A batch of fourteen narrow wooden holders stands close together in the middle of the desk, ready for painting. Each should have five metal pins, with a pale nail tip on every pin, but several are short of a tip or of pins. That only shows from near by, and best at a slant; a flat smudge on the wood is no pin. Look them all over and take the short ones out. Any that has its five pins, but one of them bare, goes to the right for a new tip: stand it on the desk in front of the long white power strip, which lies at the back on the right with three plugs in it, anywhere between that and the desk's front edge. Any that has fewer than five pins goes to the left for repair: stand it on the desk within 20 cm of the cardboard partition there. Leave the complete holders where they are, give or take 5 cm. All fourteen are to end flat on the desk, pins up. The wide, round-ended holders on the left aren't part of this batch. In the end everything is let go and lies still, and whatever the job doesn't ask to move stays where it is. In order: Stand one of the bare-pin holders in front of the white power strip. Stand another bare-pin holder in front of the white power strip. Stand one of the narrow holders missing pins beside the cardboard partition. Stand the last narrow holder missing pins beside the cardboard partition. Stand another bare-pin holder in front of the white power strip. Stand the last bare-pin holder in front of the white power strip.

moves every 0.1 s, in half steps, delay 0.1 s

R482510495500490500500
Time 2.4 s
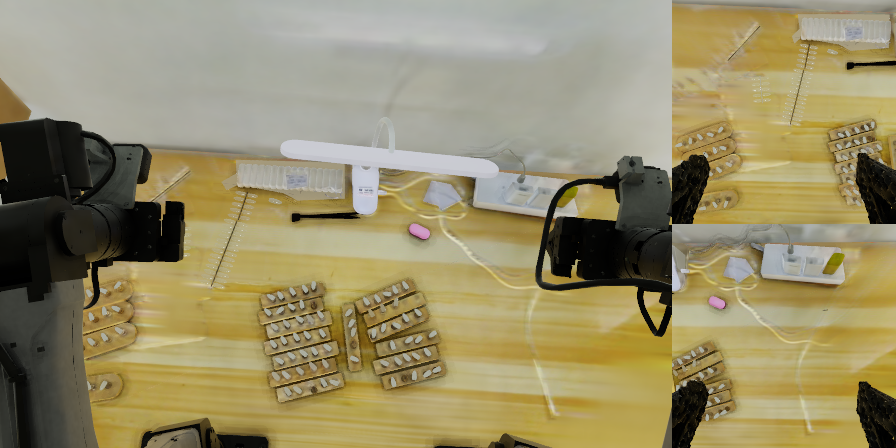C567 R580642306501590544600502493094 L441643312501591542600500497094

R467520488500478500500
R437536479502458500500
R413538474506440500500
R399538471508426500500
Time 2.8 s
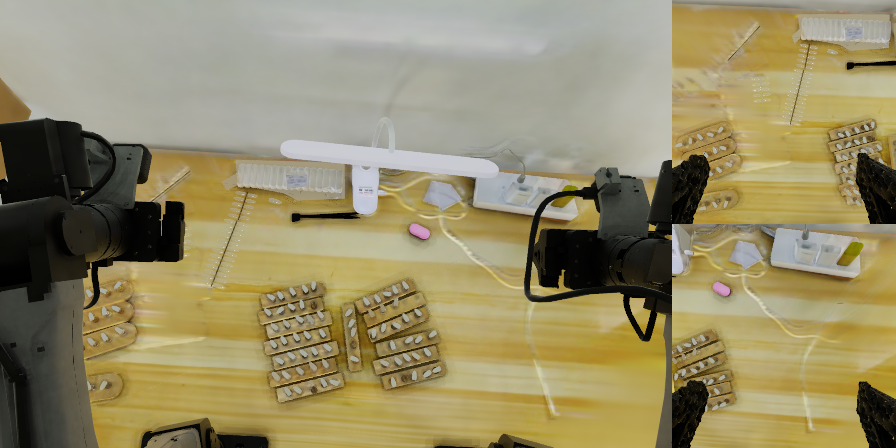C567 R576648304497591540600502503094 L441643312501591542600500497094

R395536475510418502500
R397540477510414502500
R397542475510412504500
R399540475510410504500
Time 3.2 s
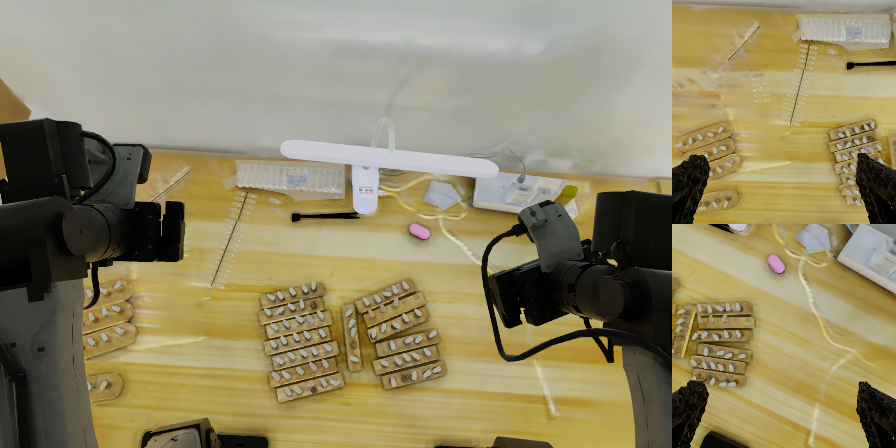C567 R560657299481591536591503541094 L441643312501591542600500497094

R399536473510410504500
R399536473510410506500
R397540469510410506500
R397544467508410508500
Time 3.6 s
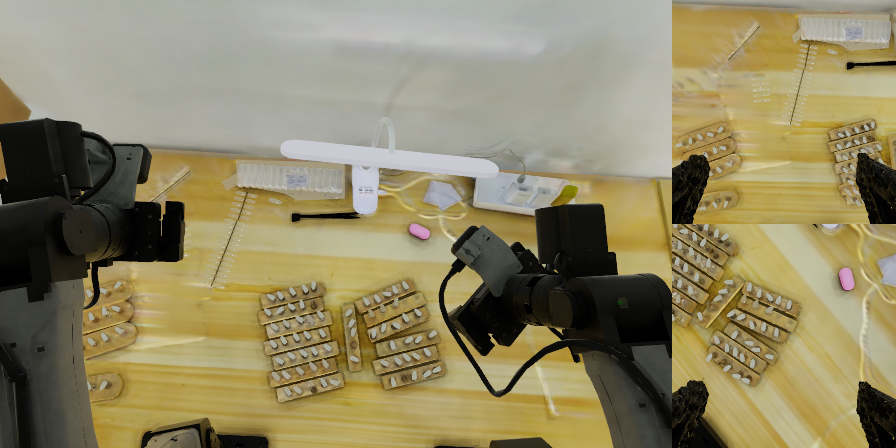C567 R546664294467591525565503576094 L441643312501591542600500497094

R395548467506410508500
R399548469504416508500
R403546469504422508500
R417538472504436508500
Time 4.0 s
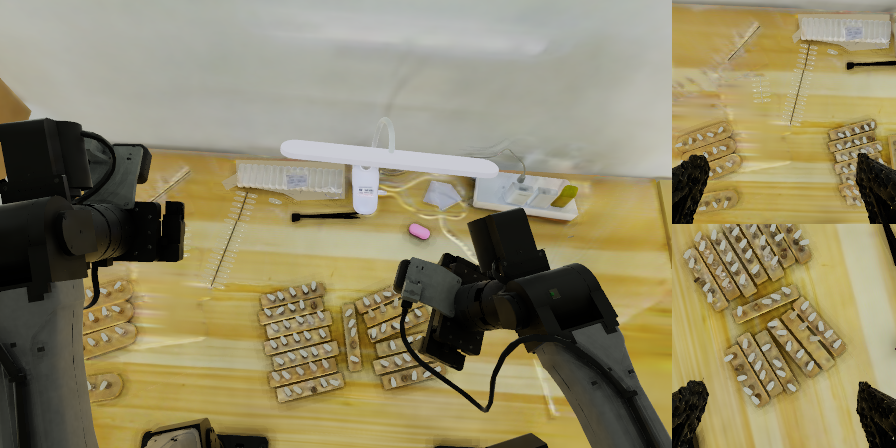C567 R531673290458590509527502596094 L441643312501591542600500497094

R427534475504446508500
R445524477502460508500
R457520480500470506500
R473510485498480506500
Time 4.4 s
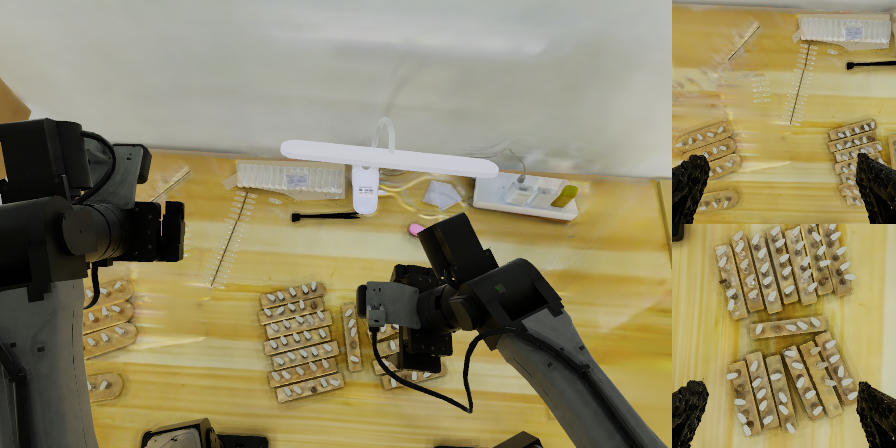C567 R521678287456590500501500600094 L441643312501591542600500497094

R483506485496488506500
R489504485494492506500
R491504484494492504500
R493504484494494504500
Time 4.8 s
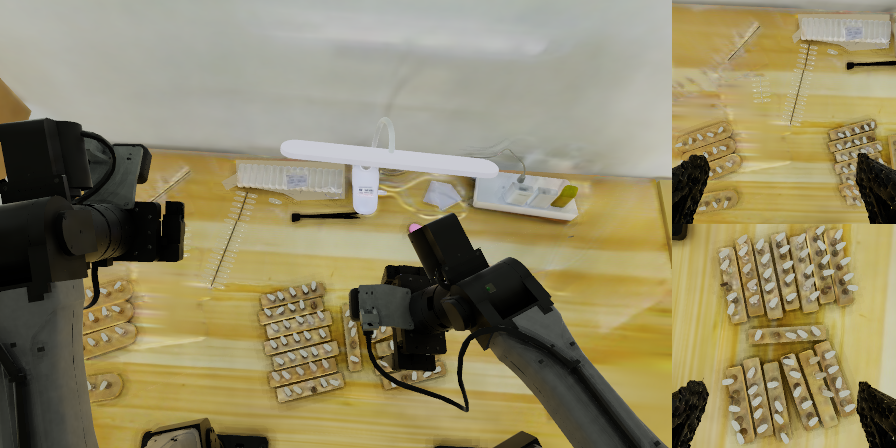C567 R519679287456590500497499600094 L441643312501591542600500497094

R493504484494494504500
R493504484494494504500
R495502488494496502500
R498502492
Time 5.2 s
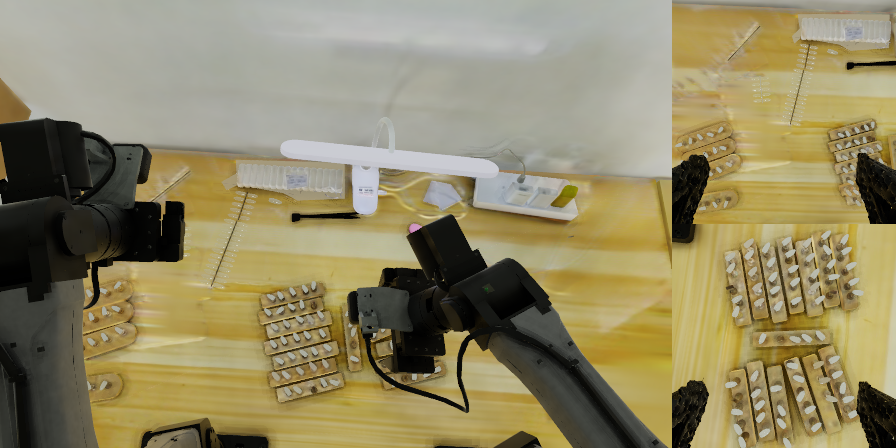C567 R518679286454589498495500600094 L441643312501591542600500497094

R500500494
hold
hold
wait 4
R496510494494522494460
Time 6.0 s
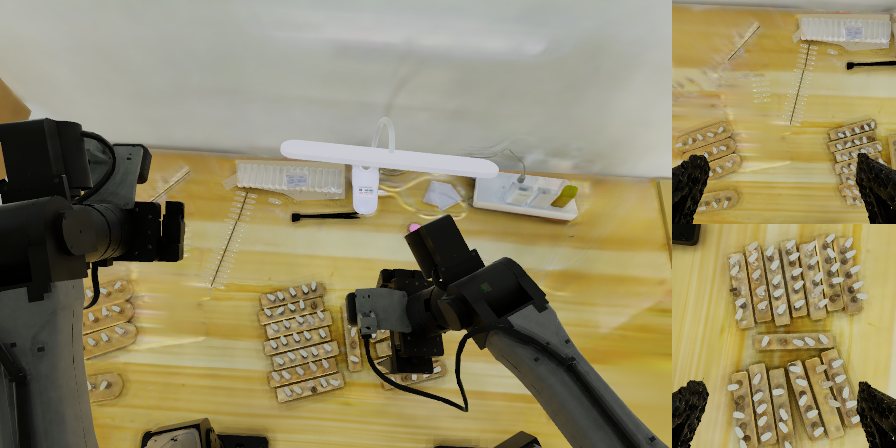C567 R518679286454589496494501600094 L441643312501591542600500497094

R490522492491544488460
R488532491487566481463
R490534502489580477482
R491526516493590478491
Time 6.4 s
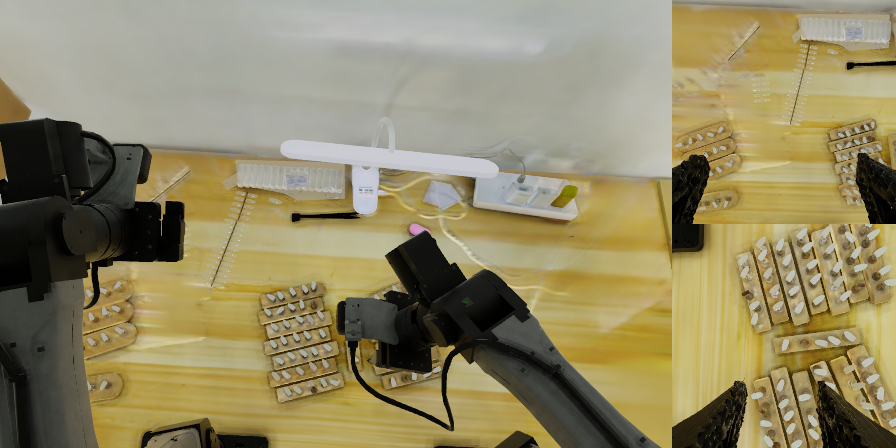C567 R515683280460591493508511599042 L441643312501591542600500497094

R493526522495594476500
R495526524495598476500
R497532526495598476500
R497536526493598474500
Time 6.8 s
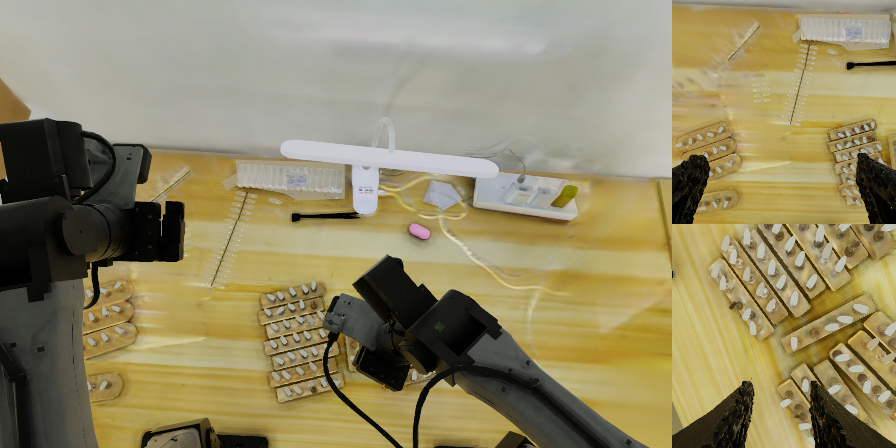C567 R513687277470595498545516588037 L441643312501591542600500497094

R497536526495598474500
R495532526497596474500
R491526528499596476500
R489522529501596476500
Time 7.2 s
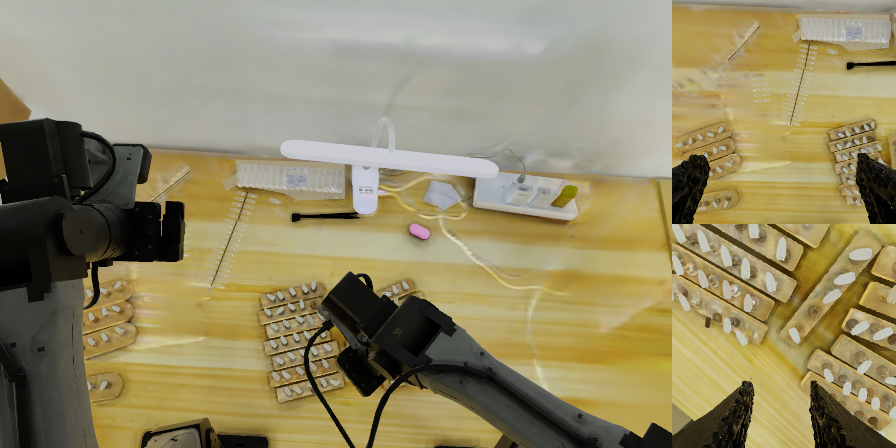C567 R512694275486599497578513562037 L441643312501591542600500497094

R491524530501594476500
R497530526501582478500
R503536522503568480500
R507532522507546486500
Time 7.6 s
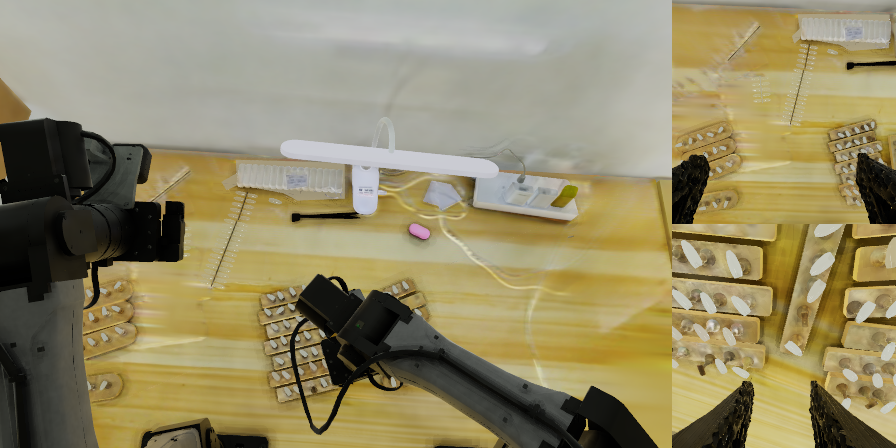C567 R510700276495600494596506527037 L441643312501591542600500497094

R505528524510530490500
R503518526514518495500
R505516524512512495500
R509512522512508493500
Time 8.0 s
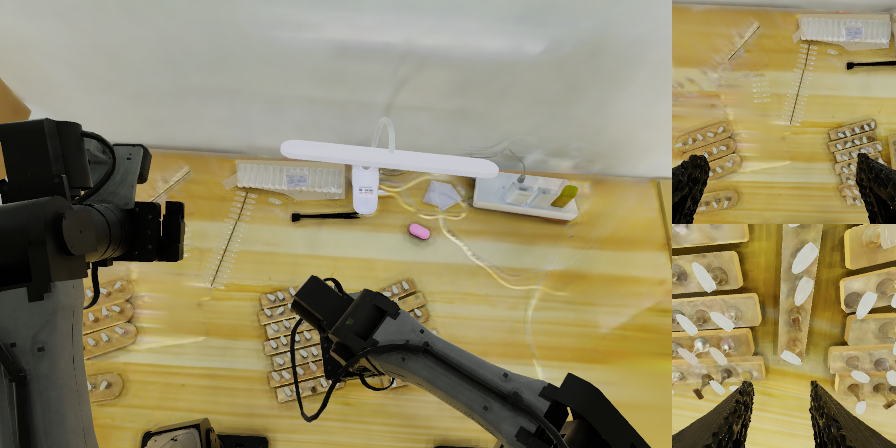C567 R509703276497600493599504514037 L441643312501591542600500497094

R509512520512508493500
R511512521512506493500
R511510521512506493500
R509508516510504494500
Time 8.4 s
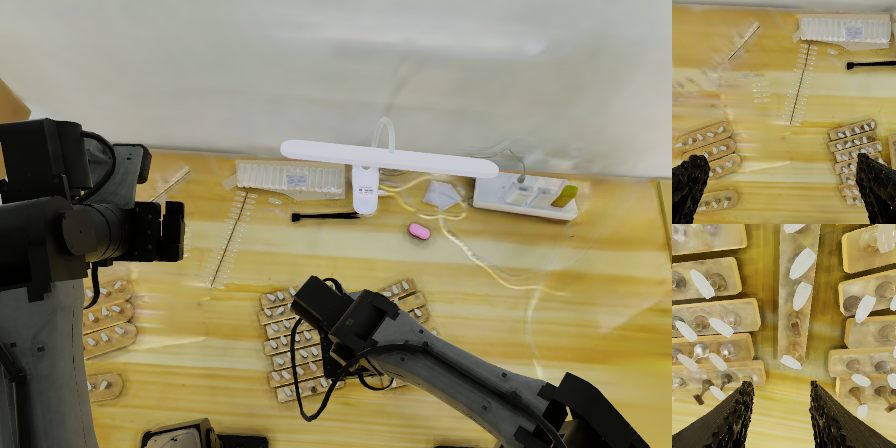C567 R509703277498600495599503512037 L441643312501591542600500497094

R507506512506504496500
R504504508
R502502504
hold
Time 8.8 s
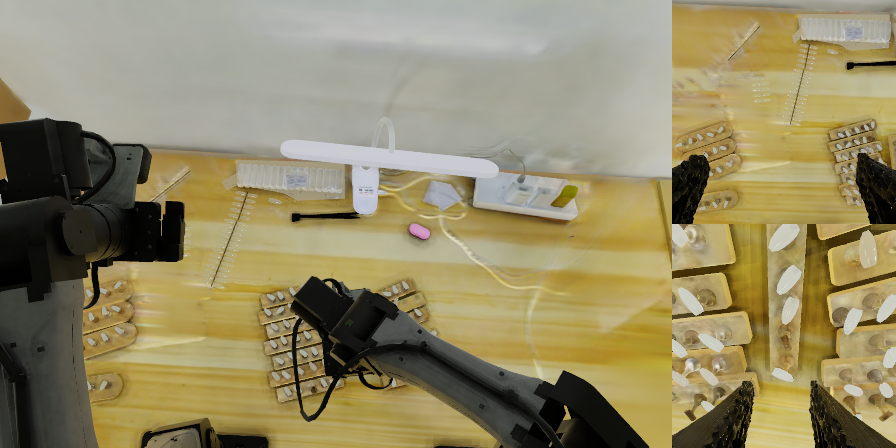C567 R510704278500600498599500511037 L441643312501591542600500497094

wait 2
R502508502
R502516504
R502524504
R500526504
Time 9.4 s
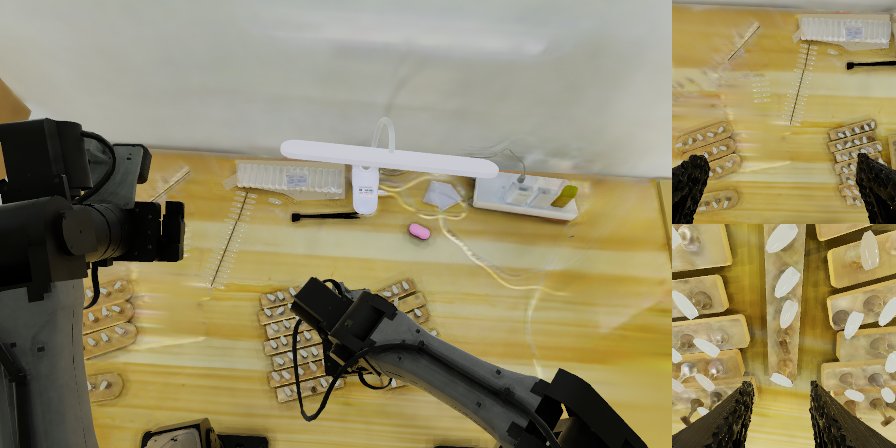C567 R510706278500600498599500511037 L441643312501591542600500497094

R498520504
R496514504
R496508504
R498504504
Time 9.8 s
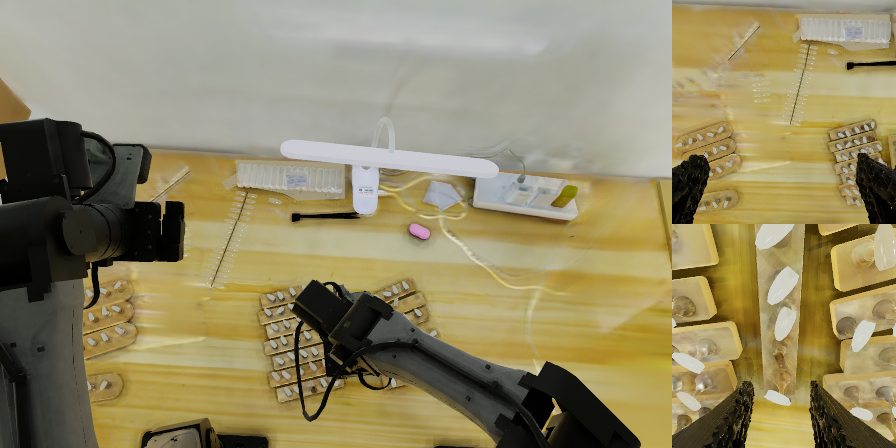C567 R511709279501600498599499510037 L441643312501591542600500497094

hold
hold
hold
hold
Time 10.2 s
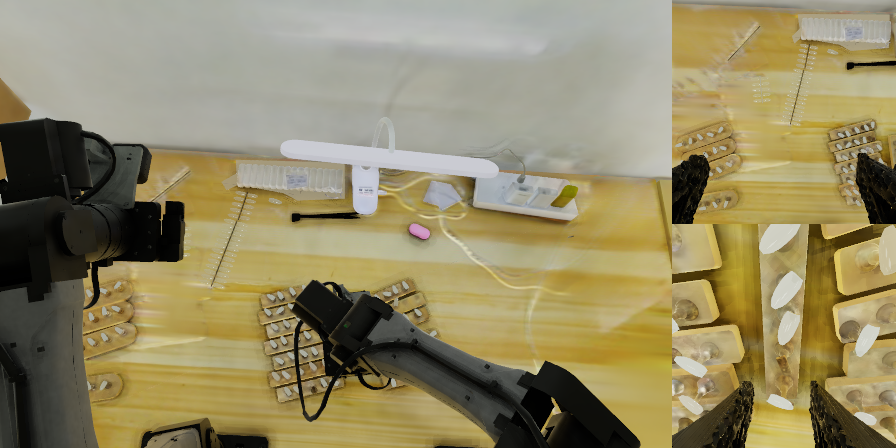C567 R510710279500600499599500510037 L441643312501591542600500497094

hold
R498508500
R494514502500498502500
R496516500
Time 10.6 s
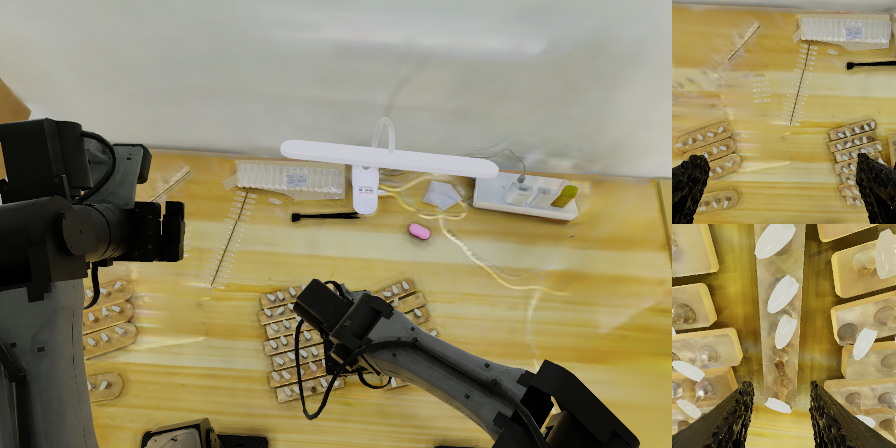C567 R511710279500600499600500510037 L441643312501591542600500497094

R496514500
R496508500
R496504500500498500500
hold
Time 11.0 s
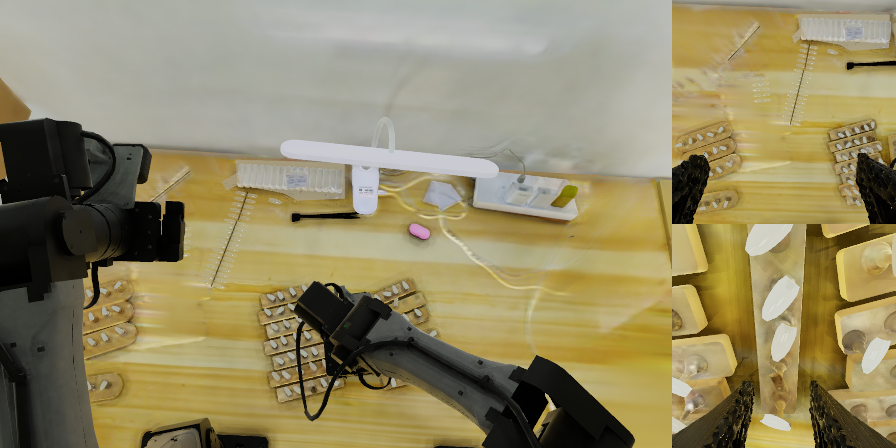C567 R511712279500600499600500510037 L441643312501591542600500497094

hold
hold
R496498500
R496498500
R498498500
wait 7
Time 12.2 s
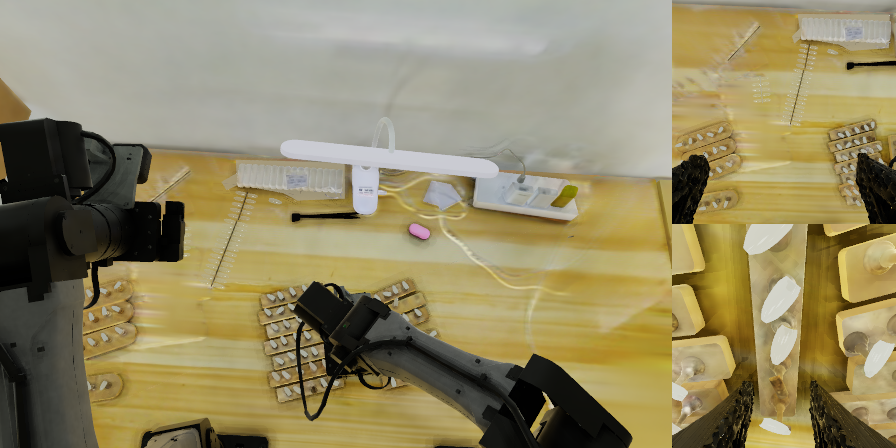C567 R511713279501600498599499510037 L441643312501591542600500497094

R498498500500500502493
R498498500500500502493
R498498500500500502486
R498498500500500502486
R498498500500500502486
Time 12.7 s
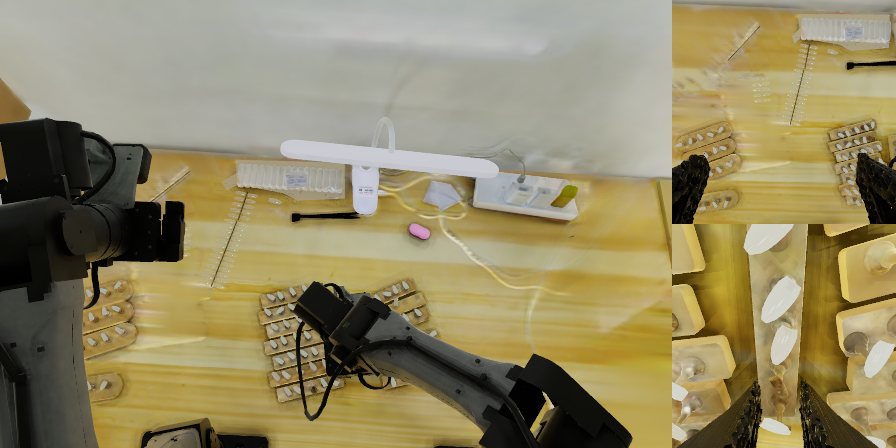C567 R511713279501600498599499510024 L441643312501591542600500497094

R498498500500500502488
R498498500500500502493
R498498500500500500493
R498490500500500500493
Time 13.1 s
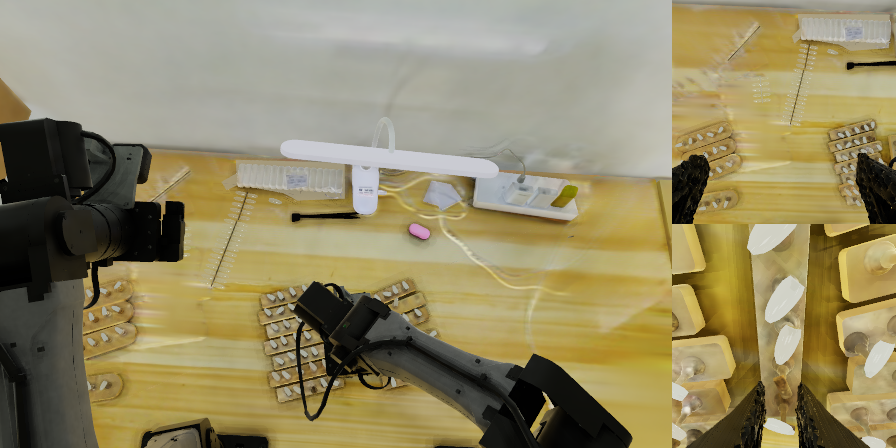C567 R511713279501600498599499510021 L441643312501591542600500497094

R498482500
R498466500
R498448500
R500434500
R504428498
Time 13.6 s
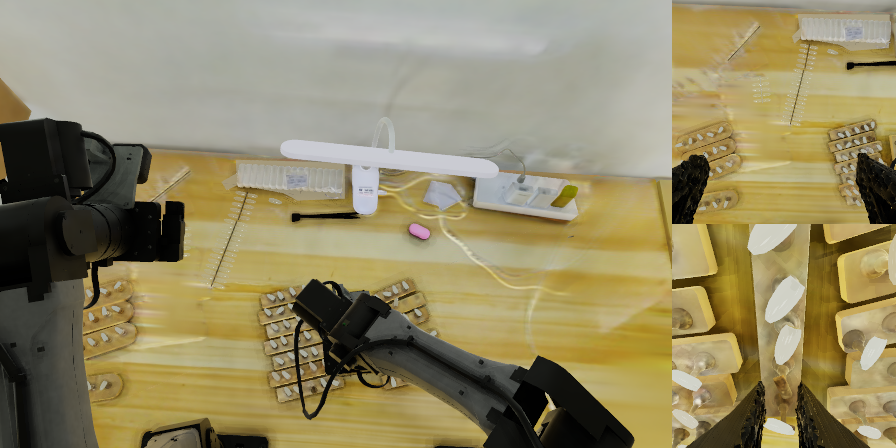C567 R510710280500600499599500510021 L441643312501591542600500497094

R508438494
R512448491
R512462491496500496490
R512468491
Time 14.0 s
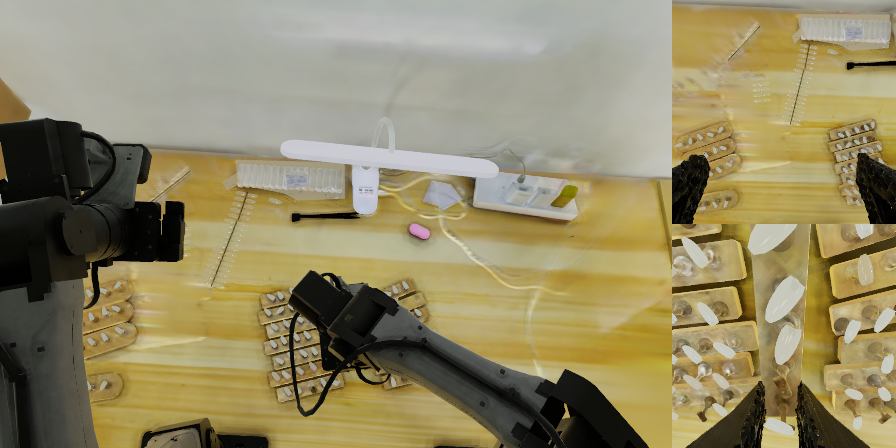C567 R509703280499600500599501510021 L441643312501591542600500497094

R510474492
R506478494
R504480496
R504480496
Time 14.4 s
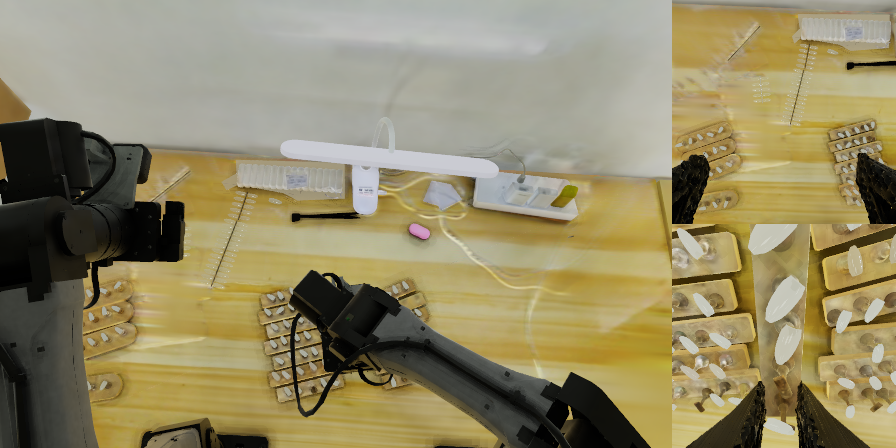C567 R510701279500600499599500511021 L441643312501591542600500497094

R502480498
R502480498
R502484498
R504490496
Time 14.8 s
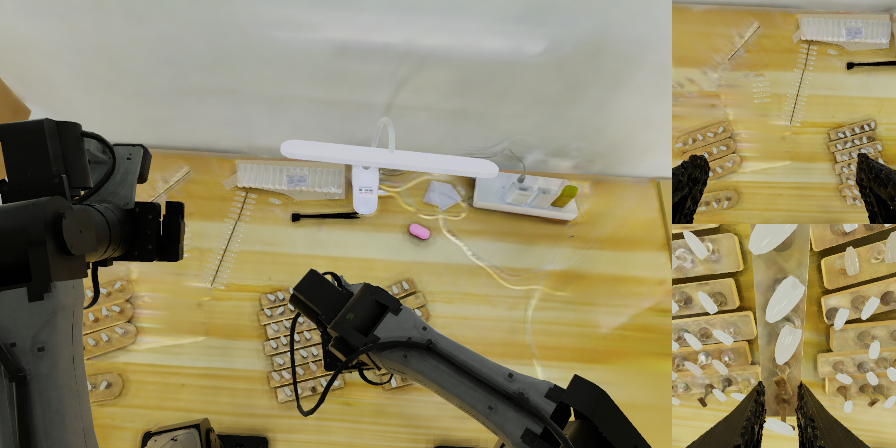C567 R510700280500600499599500511021 L441643312501591542600500497094

R504496496
hold
hold
hold
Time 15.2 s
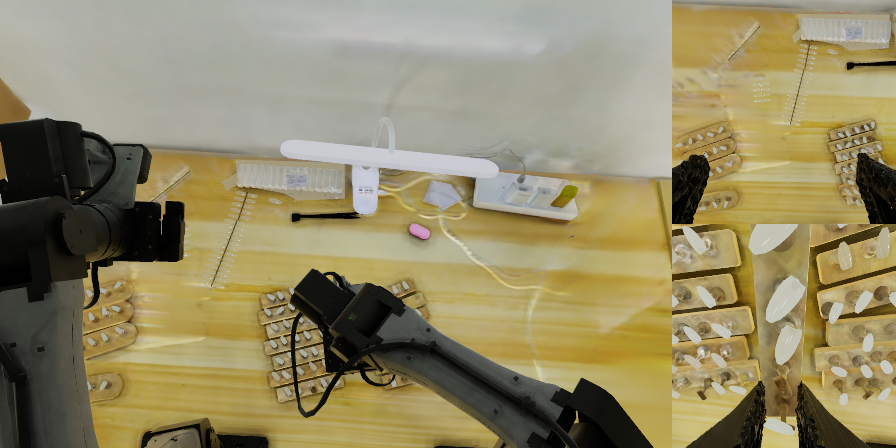C567 R511699279500600498599500511021 L441643312501591542600500497094

hold
R518502501500496500490
R536502500500490500490
R570502497500482500490
R599510491498474498490
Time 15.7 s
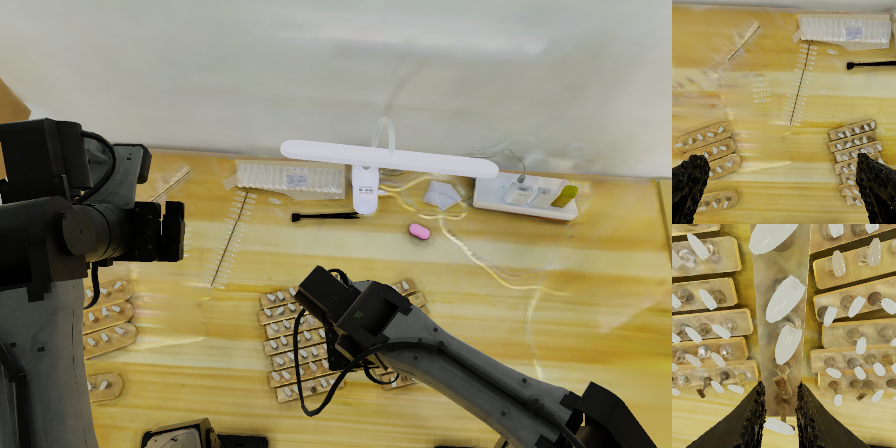C567 R512697280499600500599501513021 L441643312501591542600500497094

R627514486496460496490
R643516485496448496490
R657516481496434494490
R663516478494426494490
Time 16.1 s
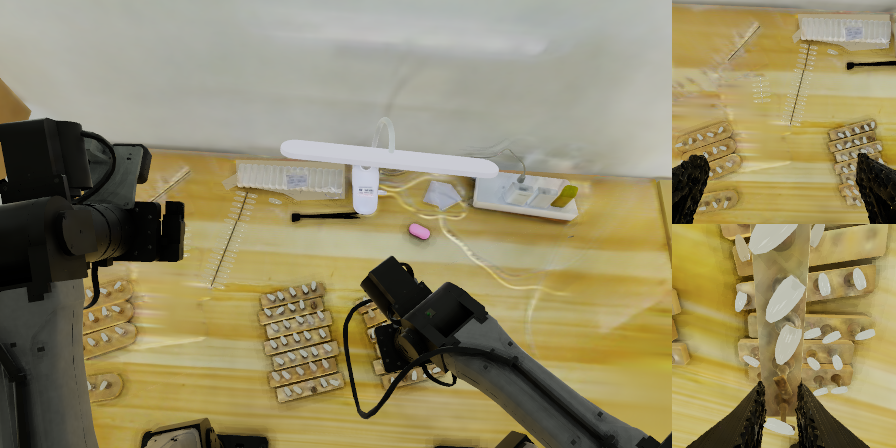C567 R532696281498600501597502526021 L441643312501591542600500497094

R663516476494416494490
R663518476492410494490
R659518473492406494490
R655520473490402496490
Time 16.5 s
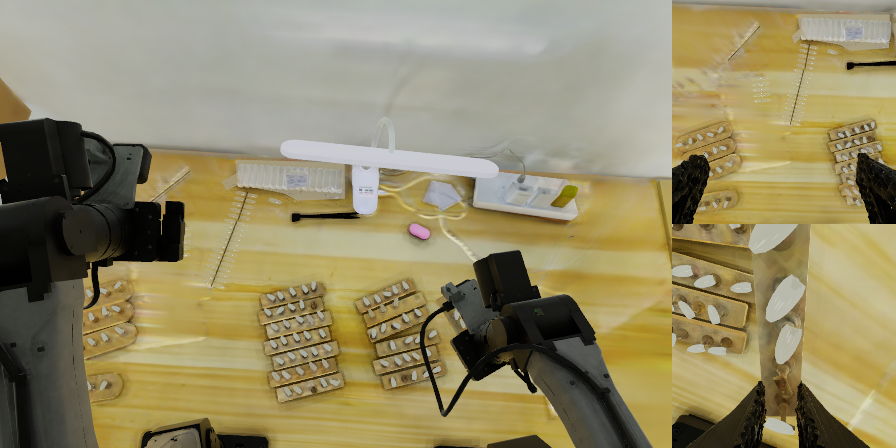C567 R560696281499600503587500550021 L441643312501591542600500497094

R649520473490404498490
R645520475490404500490
R631526484492412500490
R620526500498418500490
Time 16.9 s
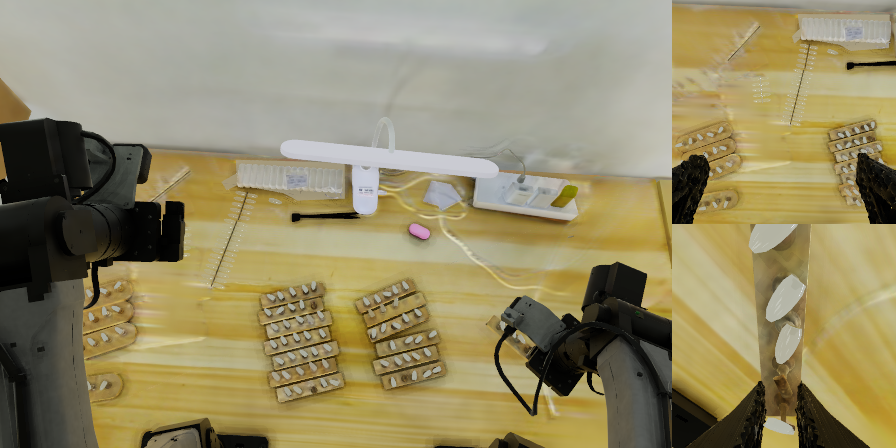C567 R585697276498600499567502575021 L441643312501591542600500497094

R596542510504436498490
R575560514504452496490
R545568512504468496490
R524572509502478496490
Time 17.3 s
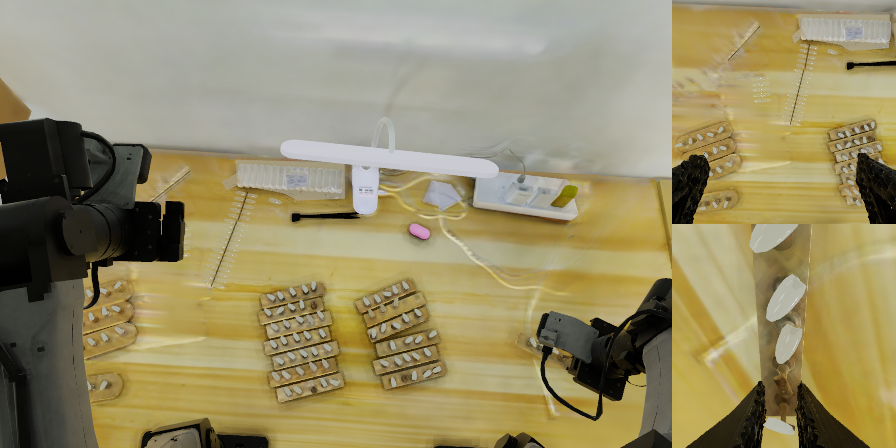C567 R600702276498600498545502589021 L441643312501591542600500497094

R508566502500488498490
R502558498498494500490
R502542498
R500532496
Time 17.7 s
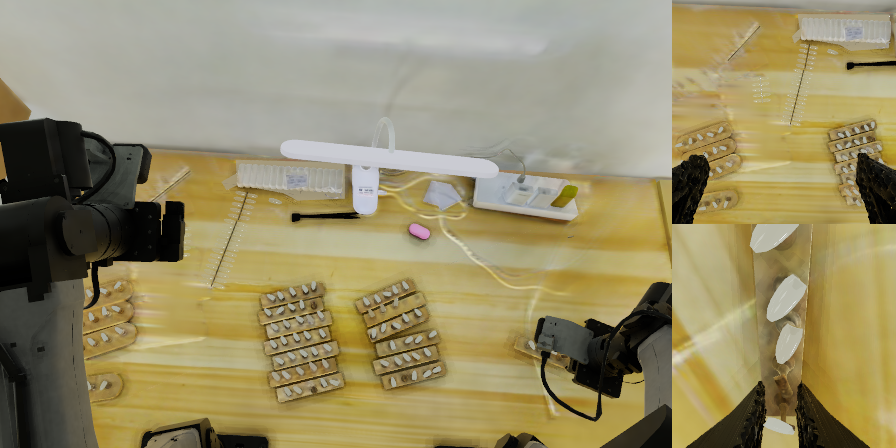C567 R602709277500600500539500592021 L441643312501591542600500497094

R498526494
R494526490
R492526490
R492526490
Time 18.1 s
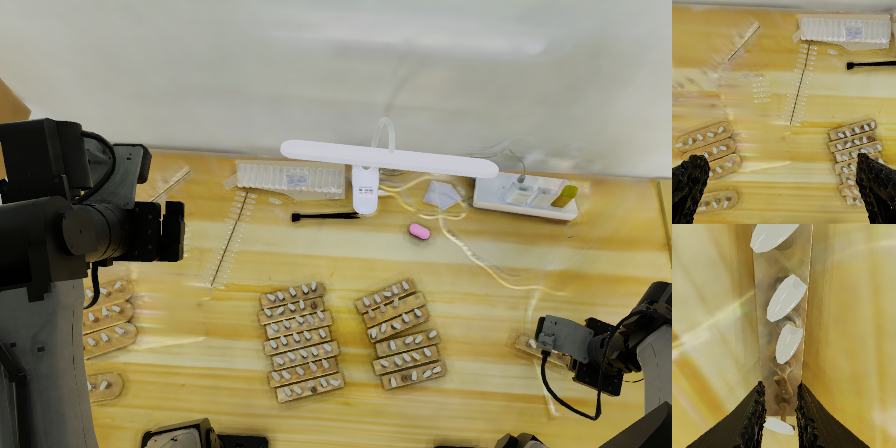C567 R602709278500600501538499592021 L441643312501591542600500497094

R494522490
R498512494
R500506498
hold
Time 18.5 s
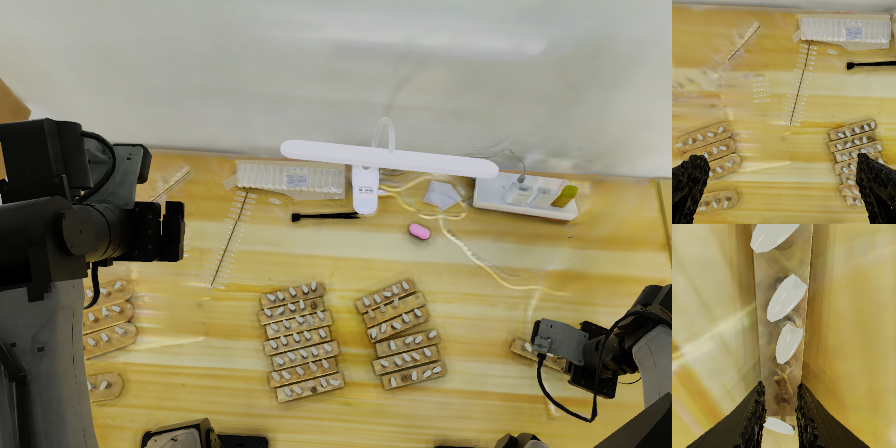C567 R602712277499600499538501592021 L441643312501591542600500497094

hold
hold
hold
R498500498500500500514
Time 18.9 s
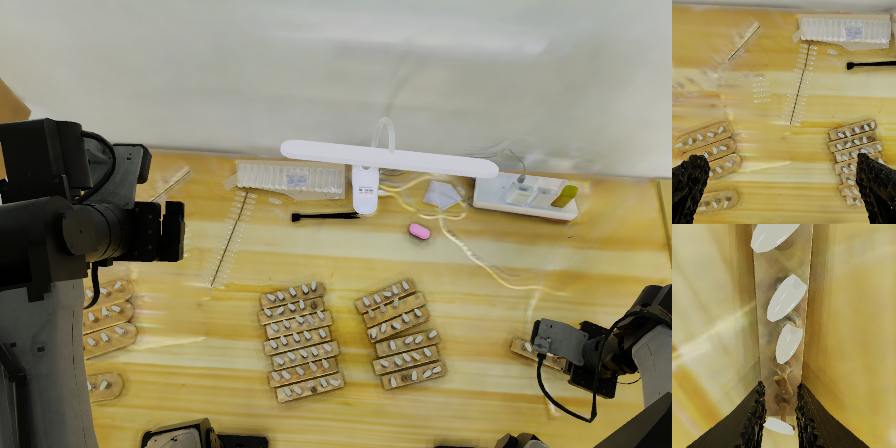C567 R602712277499600499538501592021 L441643312501591542600500497094

R498500498500500500514
R500500498500500500510
R500498500
hold
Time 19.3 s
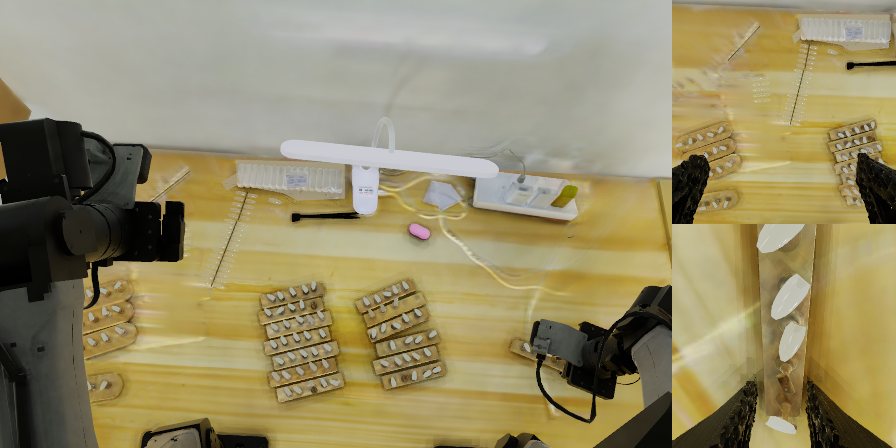C567 R601713277499600499538502592033 L441643312501591542600500497094

hold
R502482500
R504466498
R500436498500498500510
R498404498502494498510
R448408502502478498506
R394428495498462502500
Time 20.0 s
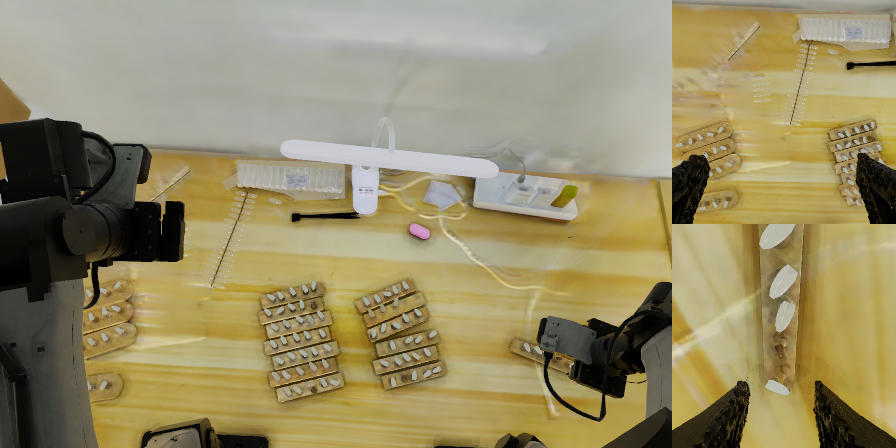C567 R602705277501600501537499593043 L441643312501591542600500497094

R340460489492446506500
R323486480488444507500
R331500472488450507500
R349502475490460504500
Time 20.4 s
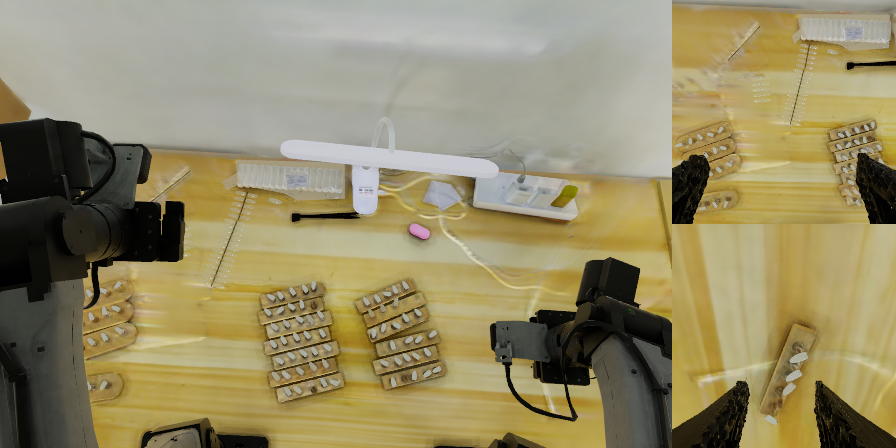C567 R579698280501600503502497600043 L441643312501591542600500497094

R375502480492472502500
R393506483494480500500
R425520484494492500500
R447534487494500500500
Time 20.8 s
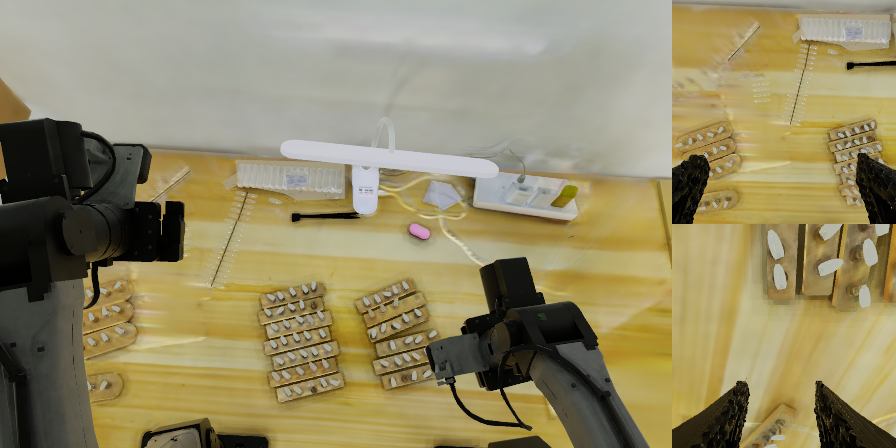C567 R557699278500600501475499597043 L441643312501591542600500497094

R472538497496506500500
R484532505502508500500
R491518512506508502500
R494508510506506502500
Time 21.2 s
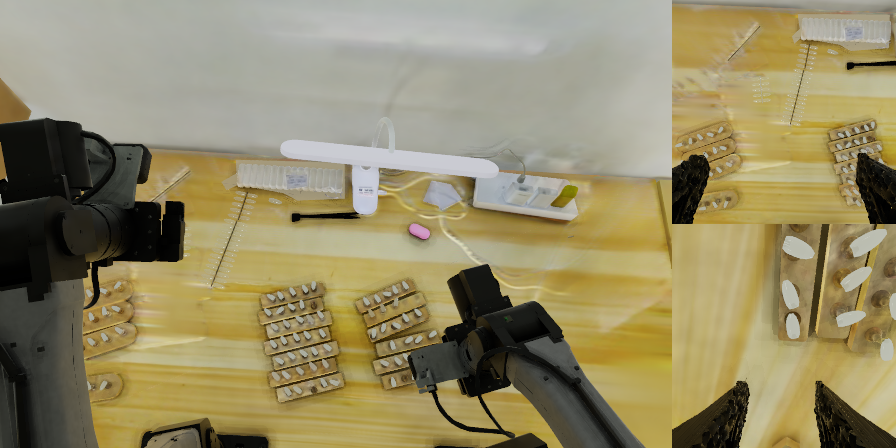C567 R553704276501600497474504597043 L441643312501591542600500497094

R494502510504506502500
R494500508504504502500
R494500506
R494500504
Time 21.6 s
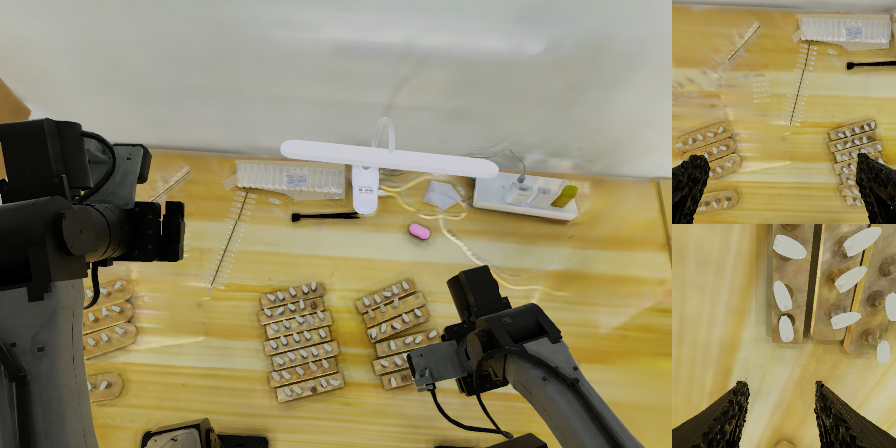C567 R553705277501600498475502597043 L441643312501591542600500497094

R496502502
R496500500
hold
hold
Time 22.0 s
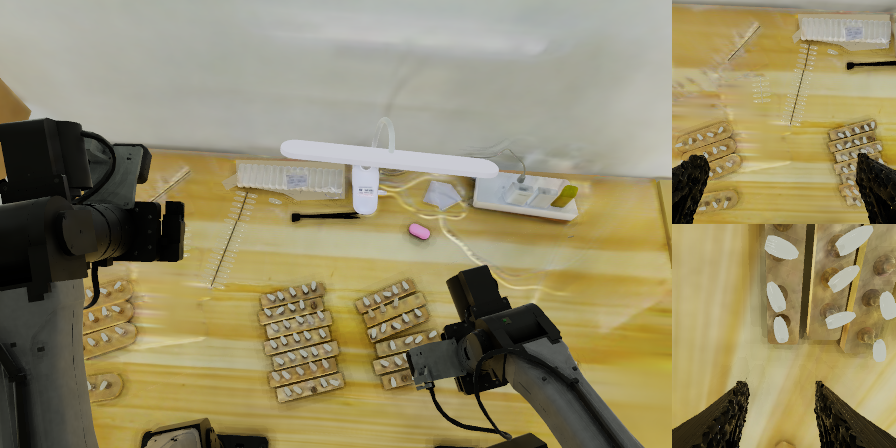C567 R553705277501600499476501597043 L441643312501591542600500497094

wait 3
R498506500
R498514500500502500500
R498520500
R500524502
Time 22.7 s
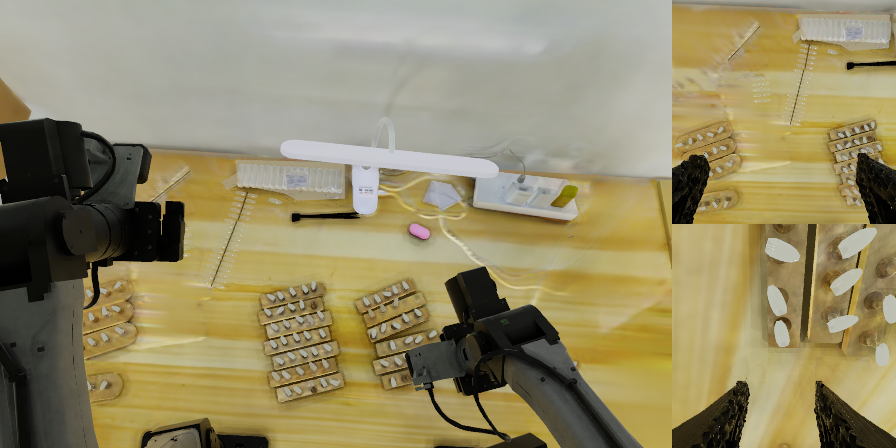C567 R553706277501600499477501597043 L441643312501591542600500497094

R500520502
R500516504
R498510504
R500506504
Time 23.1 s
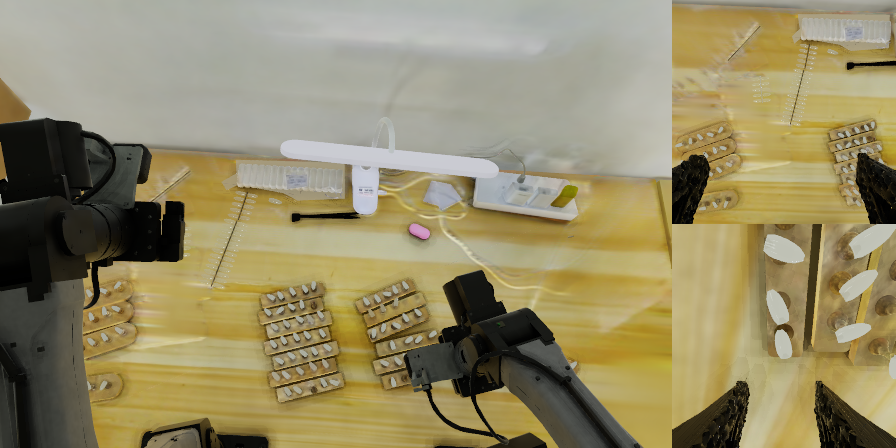C567 R553709277501600499477501597043 L441643312501591542600500497094

R500506500
R500504500
R500504498
R500504498
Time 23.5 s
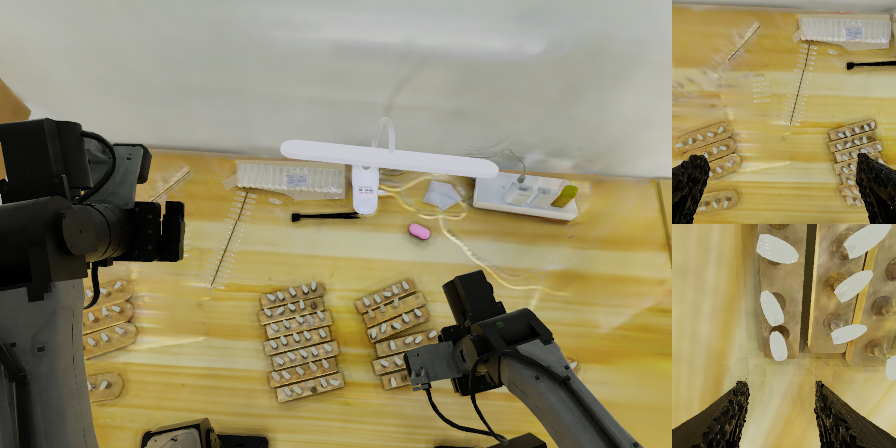C567 R553709277500600500477500597043 L441643312501591542600500497094

hold
hold
hold
hold
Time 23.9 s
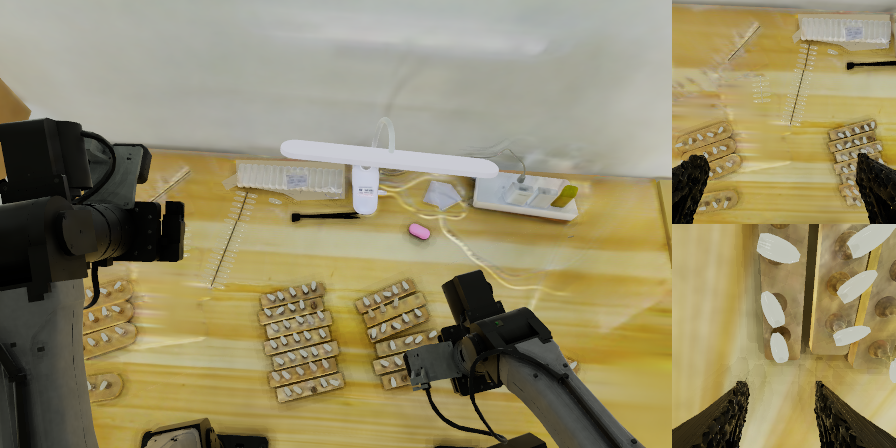C567 R553710277501600499477501597043 L441643312501591542600500497094

R500506504500502502500
R498514506502502502500
R500516504
R500514502
R486502509
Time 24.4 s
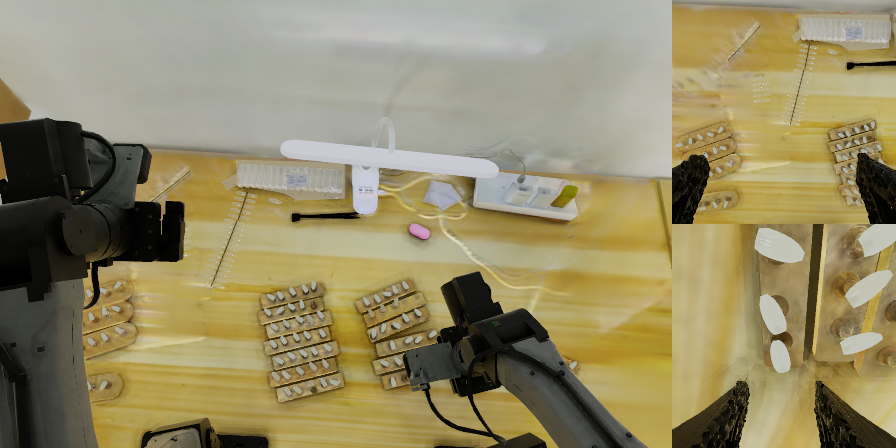C567 R553712277501600499477501597043 L441643312501591542600500497094

R471492517506500502500
R463490514506500504500
R461486514506502504500
R469486517506506504500
